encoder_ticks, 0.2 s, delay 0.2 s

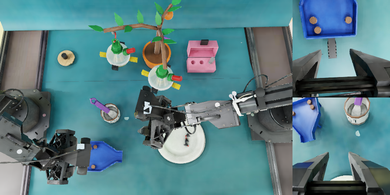R joints 6 9 22 -8 20 31, -49 23 131, -2 63 -78, 95 -23 -22, 33. L joints -36 -15 49 5 43 -38, -148 239 92, -8 -22 -97, -100 3 7, 47. Camera -138 11 796, 26 0 -97, -1 -100 0
2116,2152,2298,1957,2276,2406,33,1639,1875,2610,2110,2537,1616,47

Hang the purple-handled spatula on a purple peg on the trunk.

2111,2364,2003,1707,2444,2645,34,1606,1873,2611,2132,2596,1576,46
